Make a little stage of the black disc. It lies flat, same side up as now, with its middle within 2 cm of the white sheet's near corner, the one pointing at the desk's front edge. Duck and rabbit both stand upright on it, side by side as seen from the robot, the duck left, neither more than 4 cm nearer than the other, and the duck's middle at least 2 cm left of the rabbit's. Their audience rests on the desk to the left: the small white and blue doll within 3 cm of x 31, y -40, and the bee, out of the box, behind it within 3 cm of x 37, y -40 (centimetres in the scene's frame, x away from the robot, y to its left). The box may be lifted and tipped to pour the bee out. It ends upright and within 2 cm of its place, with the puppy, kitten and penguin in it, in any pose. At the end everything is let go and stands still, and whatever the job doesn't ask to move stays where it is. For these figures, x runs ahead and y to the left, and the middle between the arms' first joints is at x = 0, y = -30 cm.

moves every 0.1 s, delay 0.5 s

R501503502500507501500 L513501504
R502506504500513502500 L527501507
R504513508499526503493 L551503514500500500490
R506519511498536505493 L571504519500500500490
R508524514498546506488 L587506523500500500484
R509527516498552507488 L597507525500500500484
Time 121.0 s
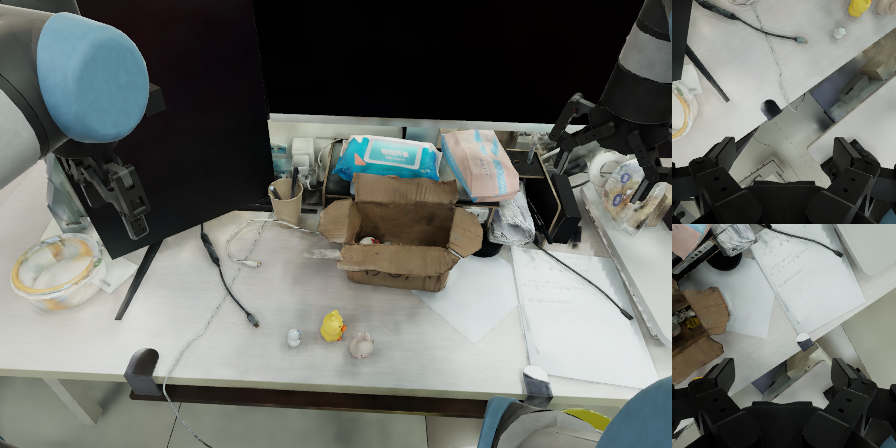C543 R584594365500600503577502436085 L431600357500600496576498435085

R509529517497555508488 L602510526500500500484
R509530517497557508490 L604514526500500500487
R509530517497557508488 L595517524500503500488
R510531517497558508490 L586519521500506500490
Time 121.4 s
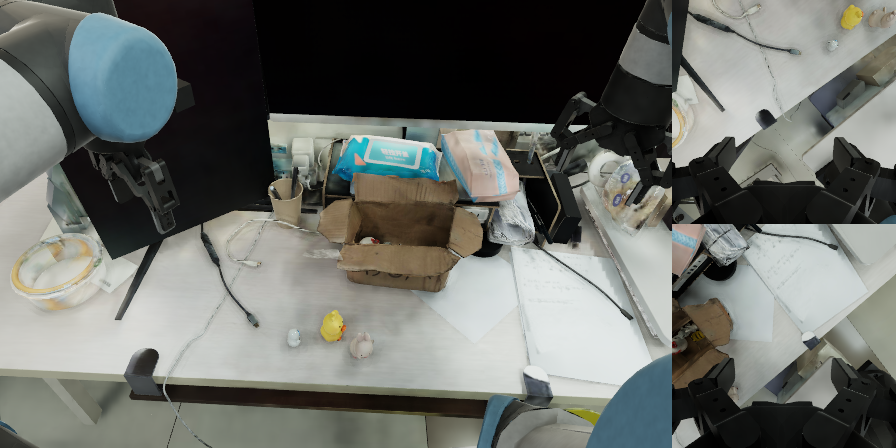C543 R584596367498600503564503424082 L441600360500600497576498435082

R510531517497558508488 L582523520500519500492
R510531517498558508490 L580527520500530500495
R510531517498558508489 L584533521501542499494
R510531517498558509491 L587539522501550499495
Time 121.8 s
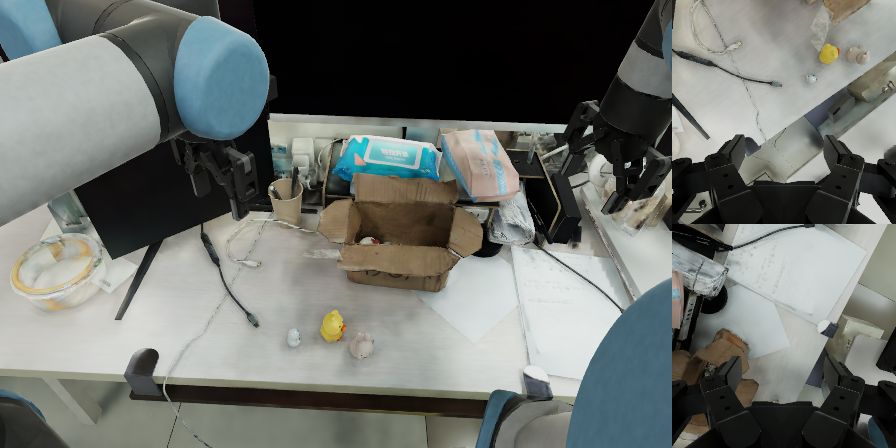C543 R586602371493600503525504403071 L464602368500600497576498435067

R510531518497558509489 L590544523501555499495
R510531518497558509491 L591549524501557499495
R509530517497557508489 L590551523501557499495
R509529516497555508490 L589552523502556500500
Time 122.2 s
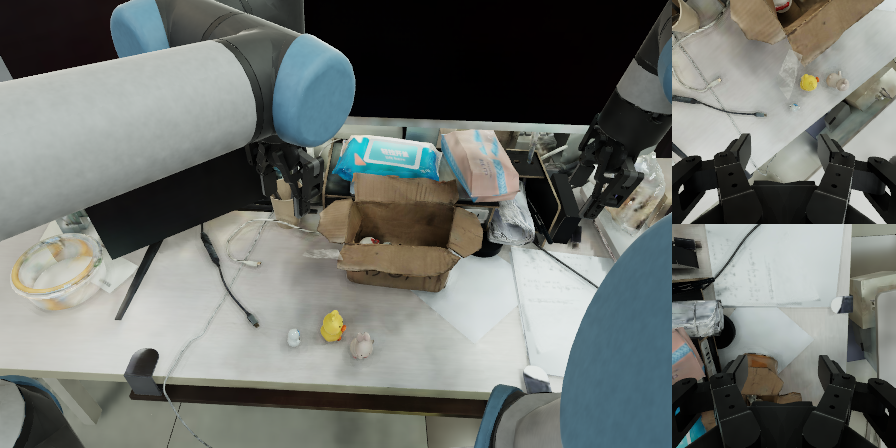C543 R589608376489599505477503403061 L484607374500600497567498426058

R507525513498546507492 L576545520502549500500
R506521510498538506493 L564539516501541500500
R504515507499526504500 L544527511501528500500
R502511503499516503500 L527518507500518500500
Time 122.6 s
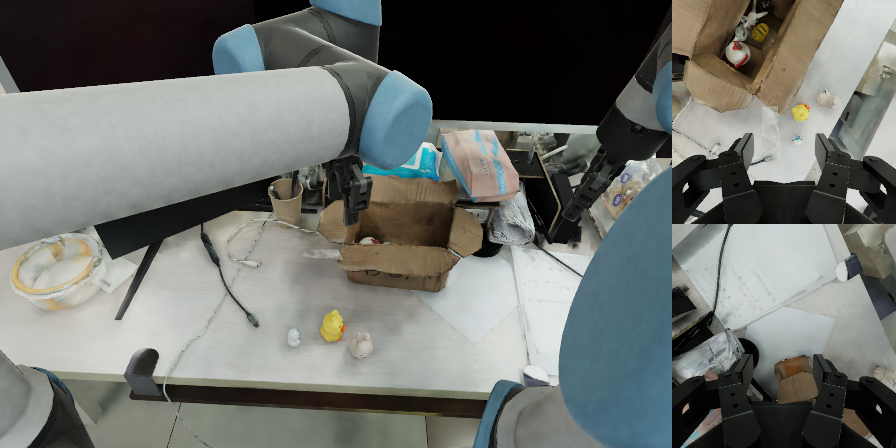C543 R591616381486598510430497429050 L508618381500600498524498403053

R501507501499509502500 L515511503500510500500
R500505500499504501500 L507506501500505500500
R500504499 L503504500
R500504499 L502503500
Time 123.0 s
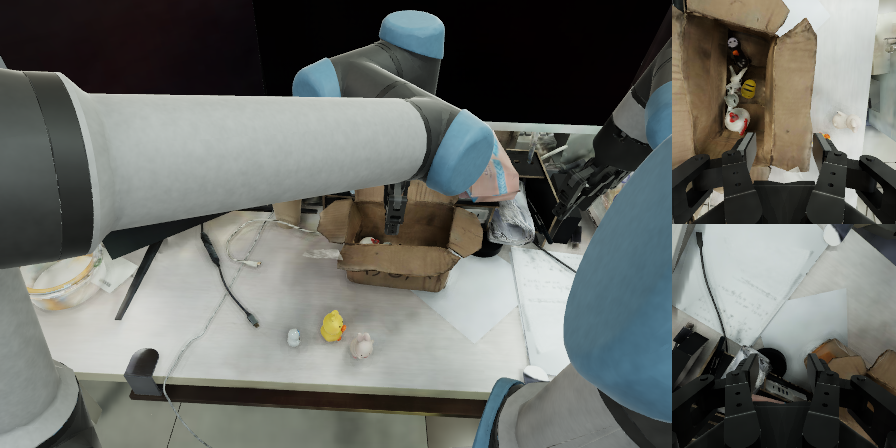C543 R593620384485598514410493457043 L524627386500600500488500401050

R499503499 L501502500
R499503499
R500501499
hold
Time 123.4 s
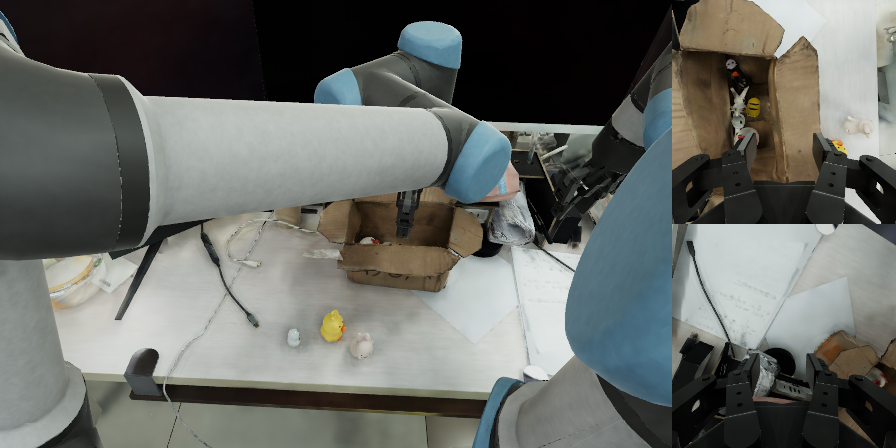C543 R593622385485598515406491466042 L529630388500600500477500403050

hold
hold
R499506503500505504500 L499512499
R498512506500510507500 L499525498
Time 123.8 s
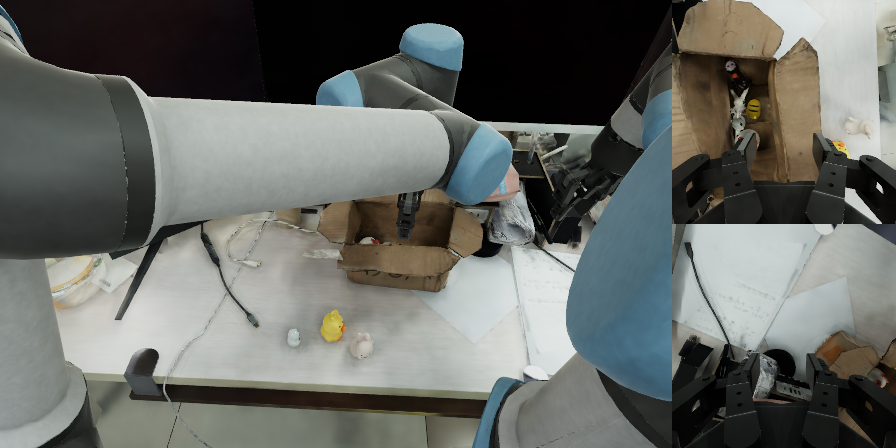C543 R593623385485598515406491467042 L529631388500600500476500403050

R496524512501519514495 L499537498
R494534518501527519495 L498544498
R492542522501534524492 L498545498
R491547525501539528492 L498544498
R491550527501541530491 L498542498
R491552528501542531493 L498540498
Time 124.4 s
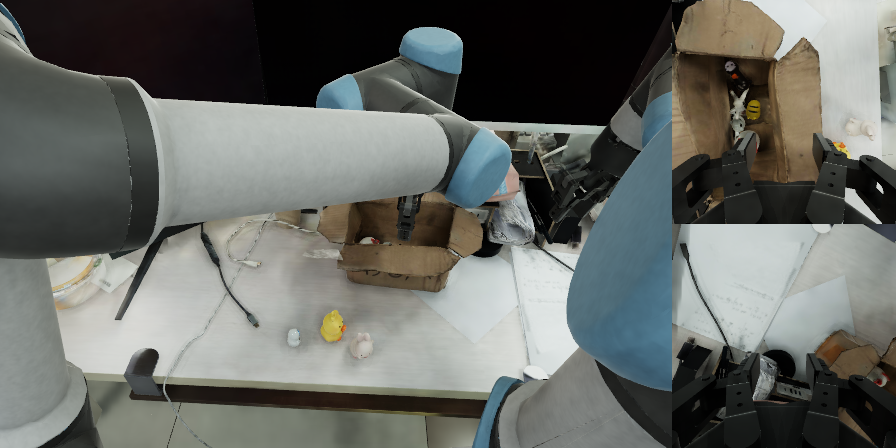C543 R593625386482597515405487471042 L529634388500600500476500403050

R491552528501543531491 L498530498
R491553528501543532492 L498521498
R492551527501542531492 L498513498500499501460
R492549526501540530494 L498508499500499501460
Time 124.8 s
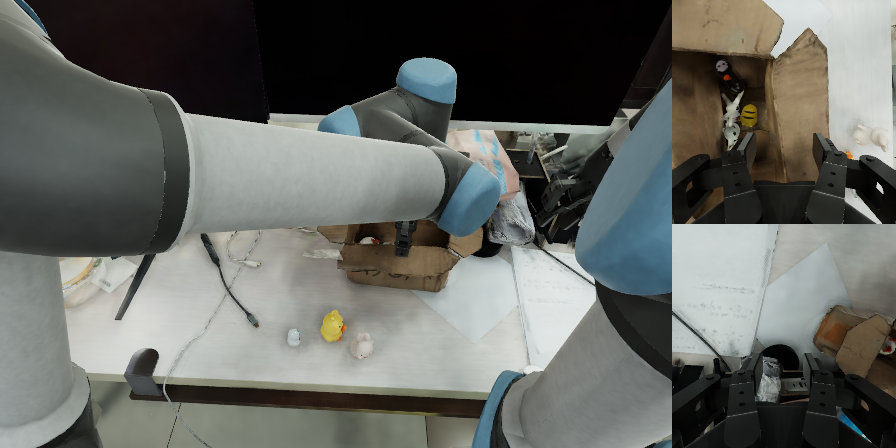C543 R591634390470593521405471494036 L529643388500600500476500403050

R493541522501534525494 L497495499500499501460
R494533518501528521500 L497482499
R496522512501519514500 L493474500500500500460
R497513507500512509500 L490469500500500500471
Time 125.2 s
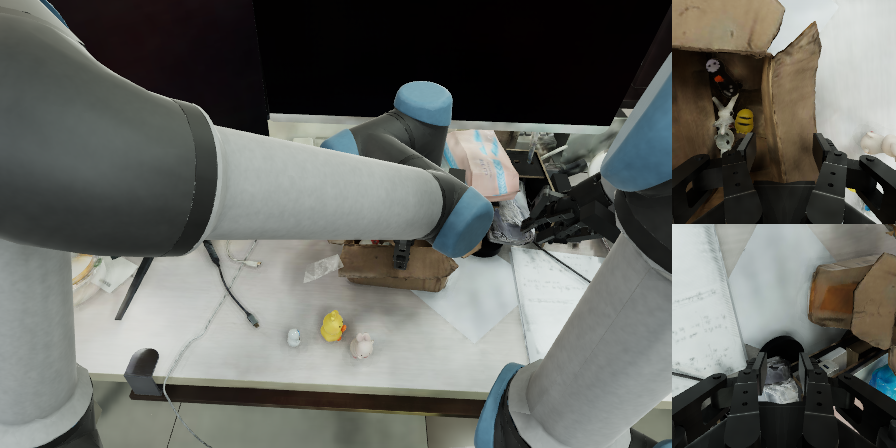C543 R589648398456582536422445530028 L529651388500600500476500403050

R499507504500506505500 L491472501500500499470
R499503502500503503500 L494478502500500499471
L497483502
L499487502
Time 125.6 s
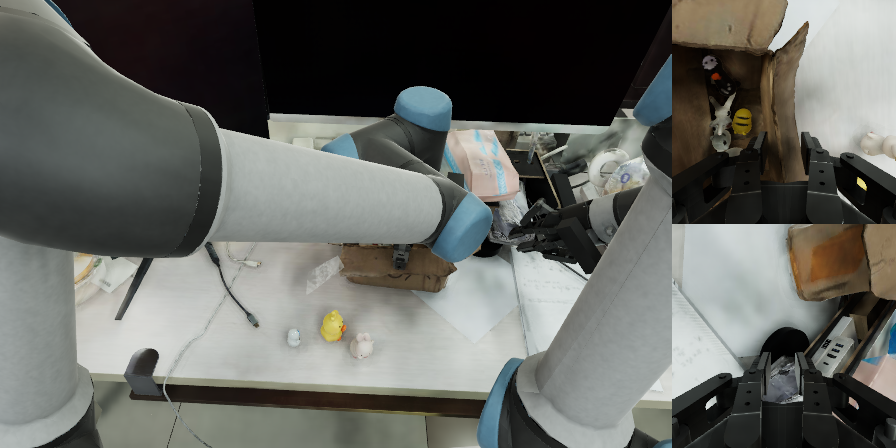C543 R587658403452573549446432549022 L528651387499600500477499403029

L500489502
L501490502
L501491502
L501493502
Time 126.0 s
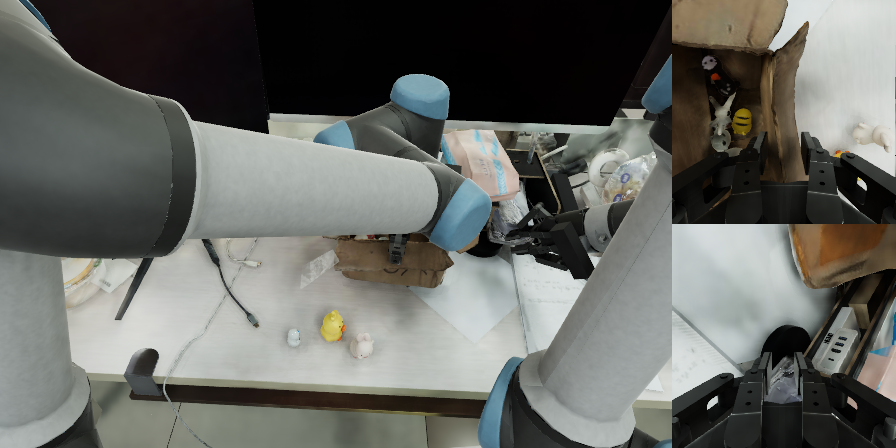C543 R586660404452571551451430551022 L526647387499600499477499403029

L501495501
L500498501
hold
hold
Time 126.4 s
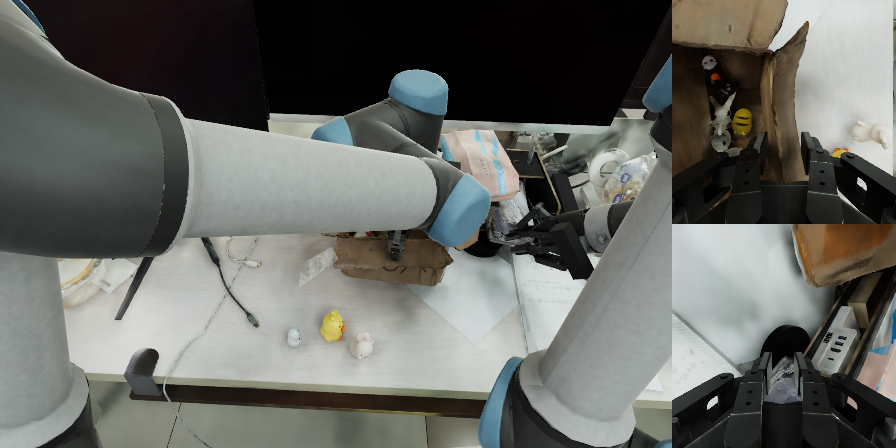C543 R586660404451571551452429552022 L526645387499600499477499403029

L500502500
L500502500
L500502499
L500502500
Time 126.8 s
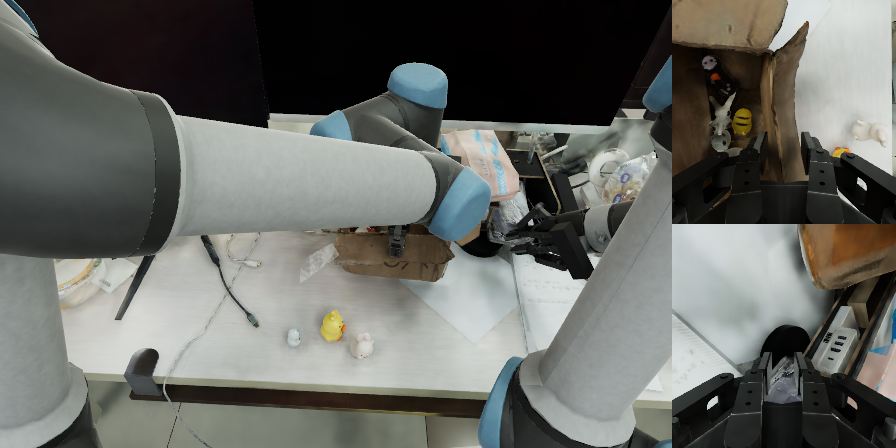C543 R586660404451571551452429552022 L526643387500600500477500403029

L500502500
L500502500
L500502500
L500502499
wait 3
R493505509
R485511518
R474519530
R465526539
R464527539
R465526537
R474524527
R482522518
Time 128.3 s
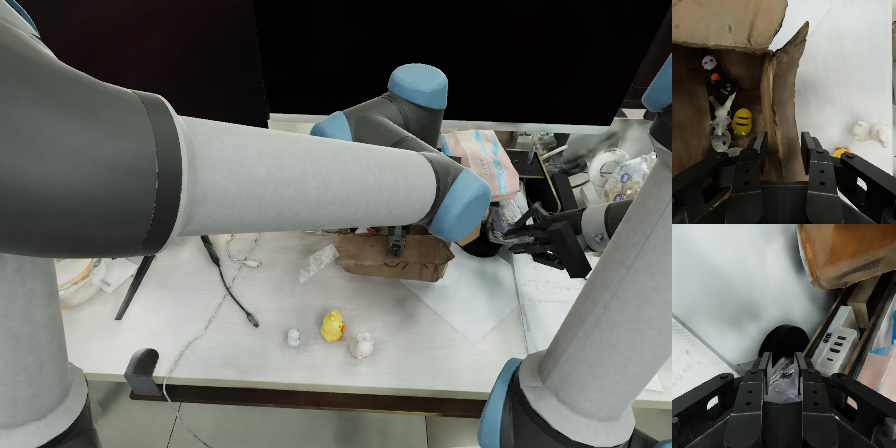C543 R584661406452571552451429551022 L526644387500600500477500403029

R489516510
R494511505
R493507491
R491505480500499500500
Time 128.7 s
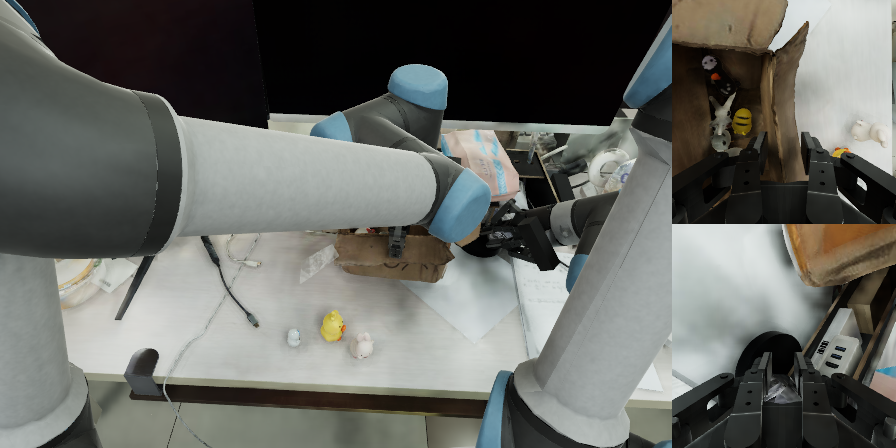C543 R577666414452571552451429551022 L526644387500600500477500403029

R488504468500498500500
R486503460500497500500
R486502458500497500500
R486501457500497500500
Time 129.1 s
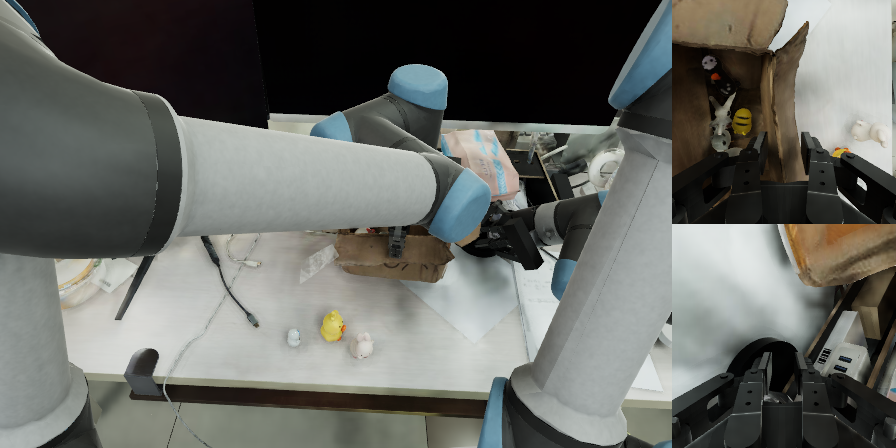C543 R574670418452571552451429551022 L526644387500600500477500403029

R490495470
R495490483
R503491503499500500500
R510494520499502500500
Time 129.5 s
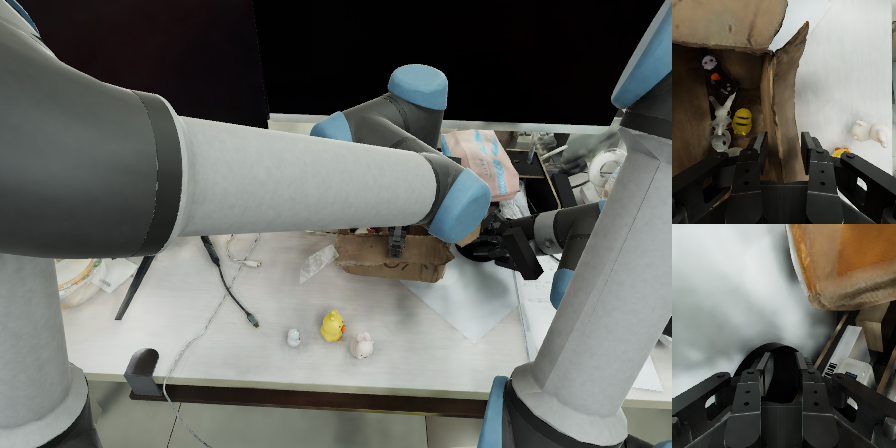C543 R572670411451571551451429550021 L526644387500600500477500403029

R516497531500503500500
R518500538500504500500
R515506532500503501500
R510510523
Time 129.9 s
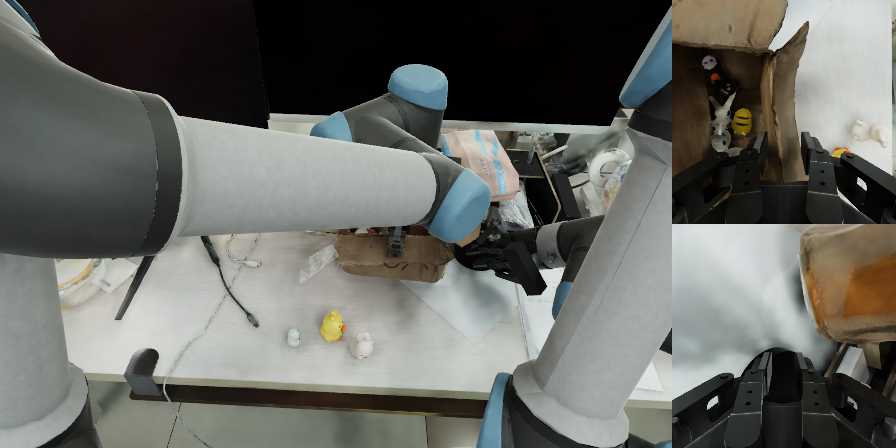C543 R570669404450571550449429549022 L526644387500600500477500403029

R506510514
R502509507
R497506492499499500500
R492504479499497500500
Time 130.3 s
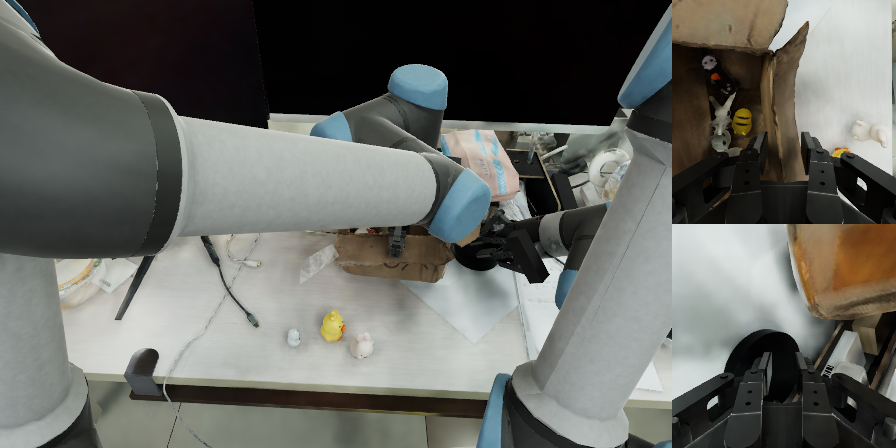C543 R573668411452571552450429551022 L526644387500600500477500403029

R488503467499495500500
R485502457500494500500
R484502452500493501500
R483501449500492501500
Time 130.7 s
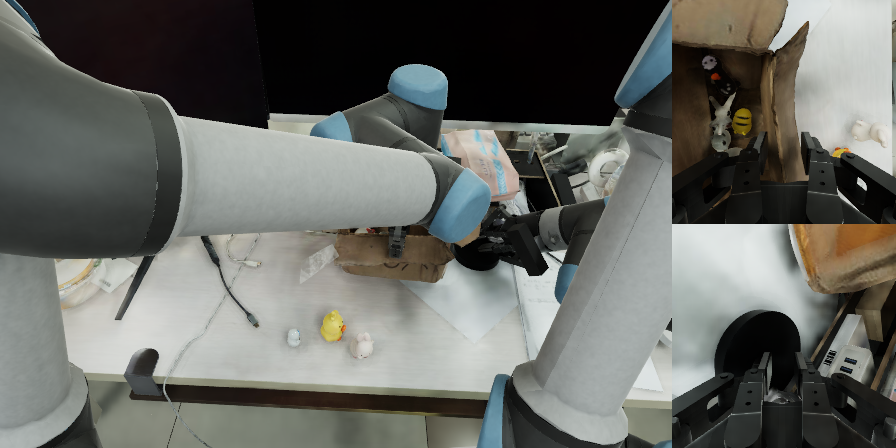C543 R575670415452571552451429551022 L526644387500600500477500403029

R483501448500492501500
R482501447500492500500
R482501447500492500500
R482501447499492500500
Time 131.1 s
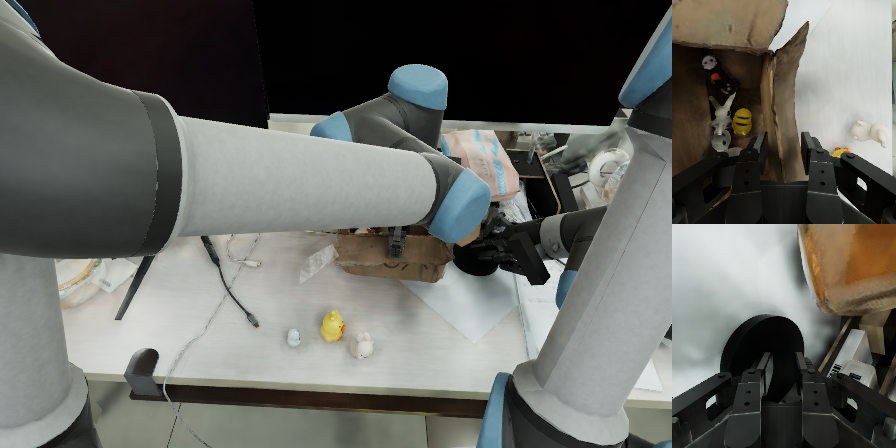C543 R573670408451571550449430550021 L526644387500600500477500403029

R483501449499493501500
R484501452499493501500
R488492466500495501500
R492483480500496501500
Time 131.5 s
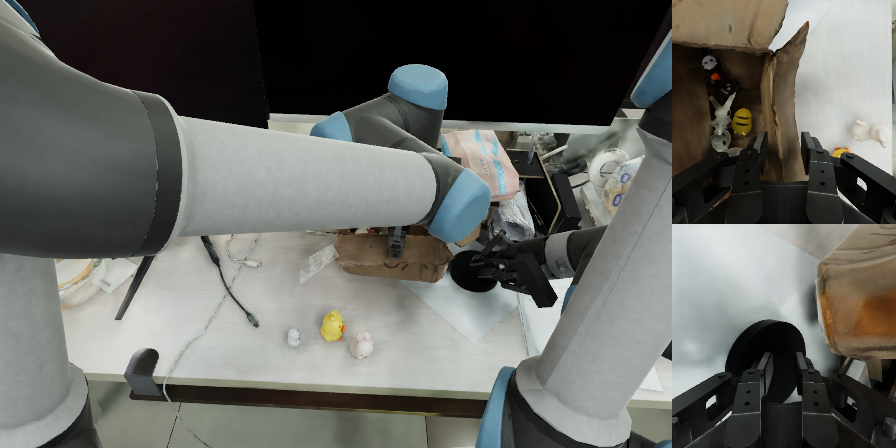C543 R569670394447571547446429545021 L526644387500600500477500403029

R500483505500492500500
R507486526500487500500
R515491553500479500500
R521496574500473500500
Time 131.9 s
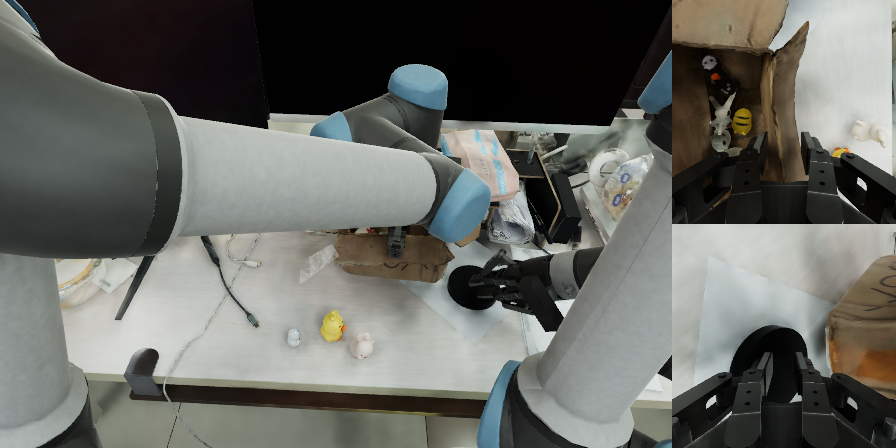C543 R567670384444571543443430543022 L526644387500600500477500403029

R521499576500473500500
R519501572499474501500
R513502552499481501500
R507502533499488501500
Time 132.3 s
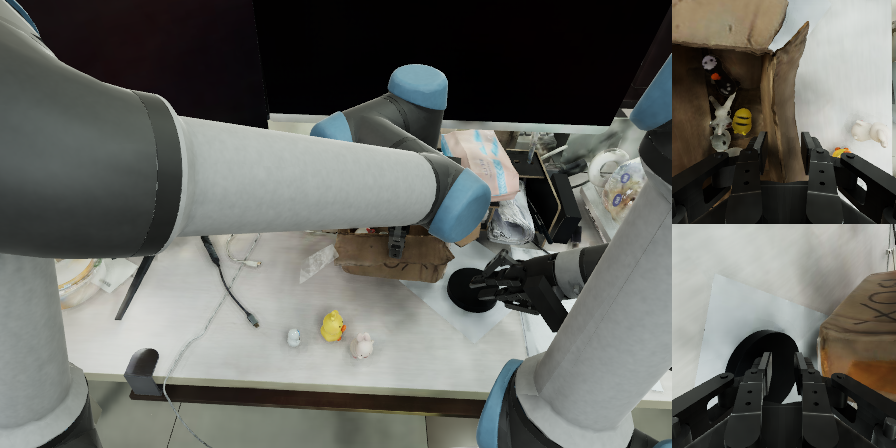C543 R566667383442571540441429539022 L526644387500600500477500403029

R503502518499493500500
R500502508500497500500
R499502503
R499502501
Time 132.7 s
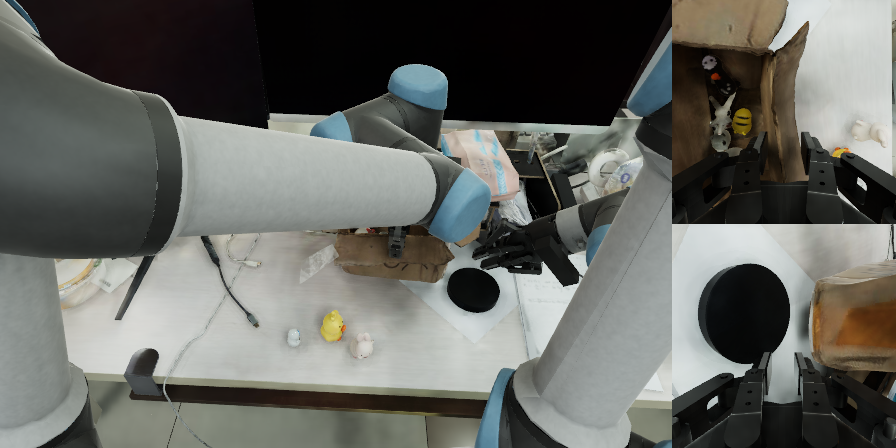C543 R571666401435571527434430525022 L526644387500600500477500403029

R499502500
hold
hold
hold
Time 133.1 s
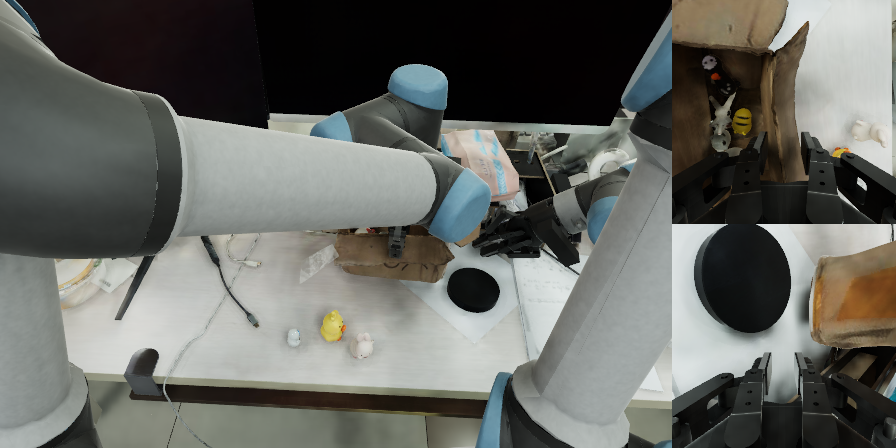C543 R572666407433571521432430520022 L526644387500600500477500403029

hold
hold
R493500500499495501500
R485501500499490501500
